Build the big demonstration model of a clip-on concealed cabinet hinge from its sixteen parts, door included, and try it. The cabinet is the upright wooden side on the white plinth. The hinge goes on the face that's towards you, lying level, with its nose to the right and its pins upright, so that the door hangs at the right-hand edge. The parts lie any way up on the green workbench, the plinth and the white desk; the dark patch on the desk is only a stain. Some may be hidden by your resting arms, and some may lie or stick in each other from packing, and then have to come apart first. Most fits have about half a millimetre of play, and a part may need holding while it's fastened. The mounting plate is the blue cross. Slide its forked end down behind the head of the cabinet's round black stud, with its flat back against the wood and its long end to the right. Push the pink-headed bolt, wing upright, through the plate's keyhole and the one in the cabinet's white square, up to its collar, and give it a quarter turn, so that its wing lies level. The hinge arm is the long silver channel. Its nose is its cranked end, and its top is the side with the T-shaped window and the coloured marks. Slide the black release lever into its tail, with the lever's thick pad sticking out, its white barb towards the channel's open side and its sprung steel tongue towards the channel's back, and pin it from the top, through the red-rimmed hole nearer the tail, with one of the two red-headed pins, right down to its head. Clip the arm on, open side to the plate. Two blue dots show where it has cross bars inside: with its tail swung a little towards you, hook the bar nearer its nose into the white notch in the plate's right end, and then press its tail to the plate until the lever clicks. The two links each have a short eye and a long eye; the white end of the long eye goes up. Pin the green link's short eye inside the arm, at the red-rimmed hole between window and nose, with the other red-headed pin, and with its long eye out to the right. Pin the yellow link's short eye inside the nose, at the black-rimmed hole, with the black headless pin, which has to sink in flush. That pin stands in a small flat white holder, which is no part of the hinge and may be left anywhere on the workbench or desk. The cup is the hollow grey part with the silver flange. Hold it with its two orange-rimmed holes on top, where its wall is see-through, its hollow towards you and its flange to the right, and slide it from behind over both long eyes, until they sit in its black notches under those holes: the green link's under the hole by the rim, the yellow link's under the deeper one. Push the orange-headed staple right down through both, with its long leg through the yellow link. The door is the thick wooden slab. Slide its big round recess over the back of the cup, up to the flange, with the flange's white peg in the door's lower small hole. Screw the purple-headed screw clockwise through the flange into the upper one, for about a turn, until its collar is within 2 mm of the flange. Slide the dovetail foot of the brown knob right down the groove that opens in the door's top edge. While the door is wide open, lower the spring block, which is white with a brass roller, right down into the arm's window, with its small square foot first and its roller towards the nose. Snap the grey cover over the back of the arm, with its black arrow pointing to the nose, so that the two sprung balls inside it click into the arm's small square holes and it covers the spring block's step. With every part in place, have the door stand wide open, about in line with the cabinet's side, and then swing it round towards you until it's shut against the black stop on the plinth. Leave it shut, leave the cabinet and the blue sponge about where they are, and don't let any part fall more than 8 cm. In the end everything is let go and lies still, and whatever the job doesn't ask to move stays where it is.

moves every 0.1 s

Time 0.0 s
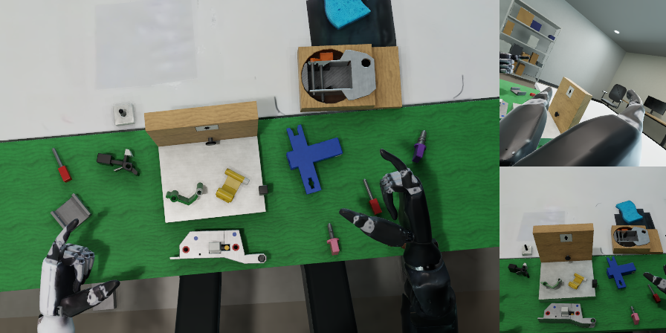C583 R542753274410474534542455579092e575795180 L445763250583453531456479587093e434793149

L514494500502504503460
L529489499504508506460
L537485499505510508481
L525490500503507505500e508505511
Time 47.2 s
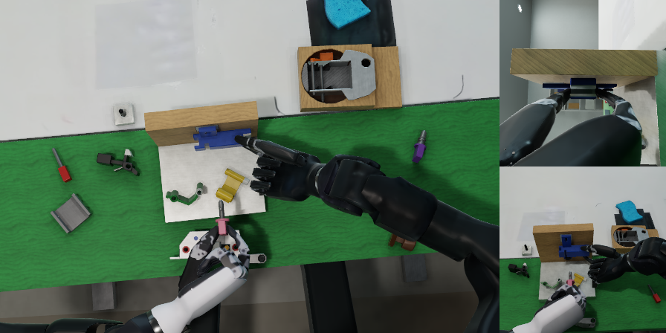C583 R498779297409499541499600502028e590748246 L491768262499531595600494503009e399754217

L487508535505501508495
L493500532504501504495e498492504
L496498528e501497503
L496497526
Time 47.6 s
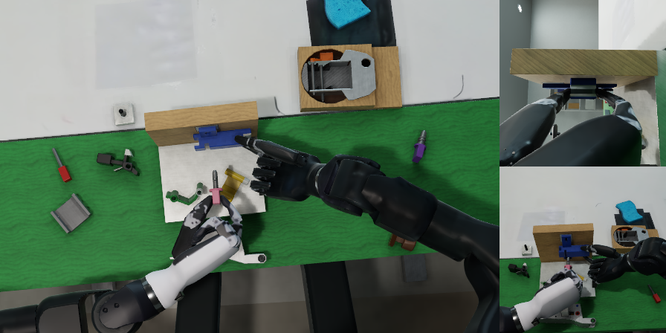C583 R498779297409499541499600502028e590748246 L489768273499528596600499502009e398750219

L497498521
L498498517
L499497511
L499498509
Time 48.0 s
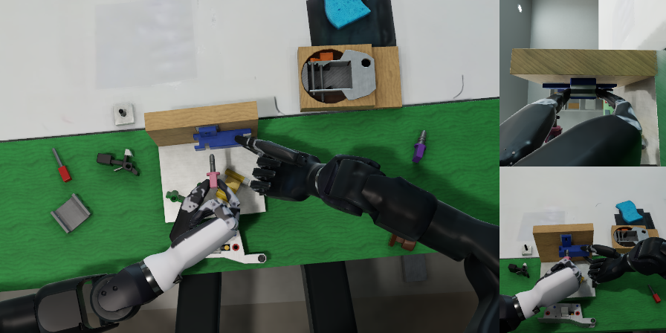C583 R498779297409499541499600502028e590748246 L488768278498528596600500502009e398749220

L499499509e501505498
L499500510e501506498
L498501509
L498504508
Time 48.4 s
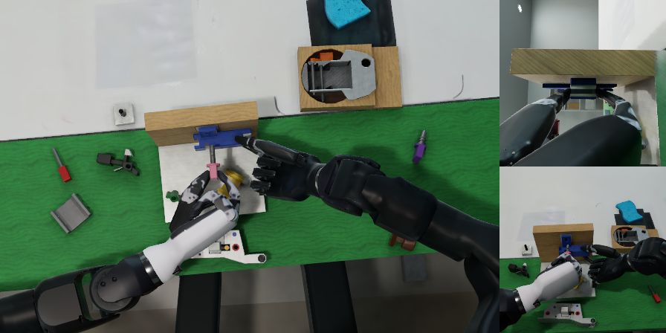C583 R498779297409499541499600502028e590748246 L488767281498527596600499502009e399750221

L498502506
L499502503
hold
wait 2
L499501504
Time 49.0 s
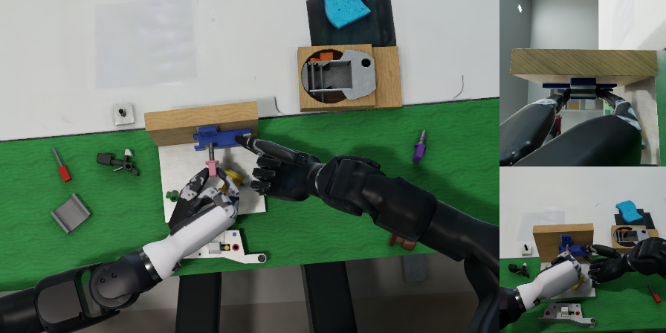C583 R498779297409499541499600502028e590748246 L487768282498527596600500502009e399750221

L498500506501500500495
L498499508
L498499508502499500495
L498499505
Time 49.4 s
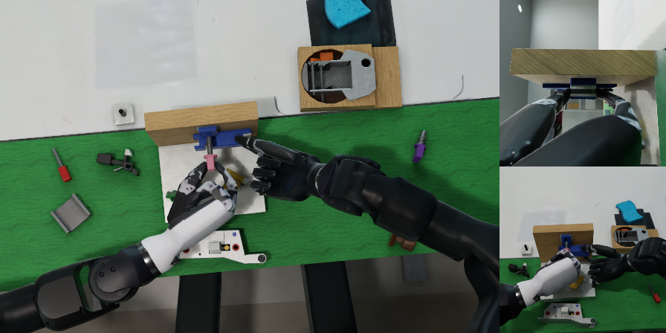C583 R498779297409499541499600502028e590748246 L487768285498526596600500503010e399750221

L499499502
hold
hold
L499500504
L499500506
